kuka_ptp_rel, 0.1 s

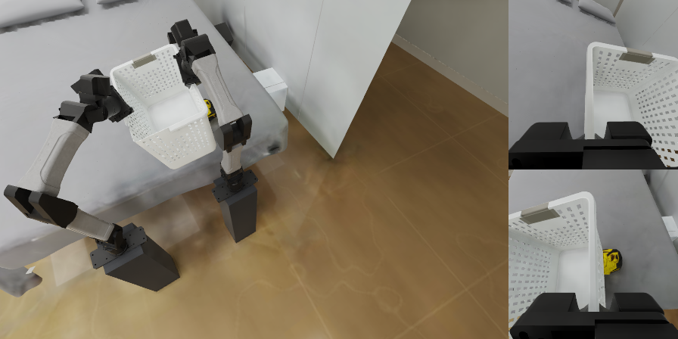R joints 0 80 115 -84 -1 9, 265 -239 344, 66 2 -75, -10 -99 -12, 10. L joints -46 84 97 -49 -19 -39, 297 -13 308, 76 -32 -56, -13 -93 36, 14. Camera -477 -45 962, 44 -28 -85, -53 -85 1

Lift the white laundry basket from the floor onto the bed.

R: GRIP(0.0)
L: PTP_REL {A1 0.03, A2 0.00, A3 0.00, A4 0.00, A5 0.08, A6 -0.06}
L: GRIP(0.0)
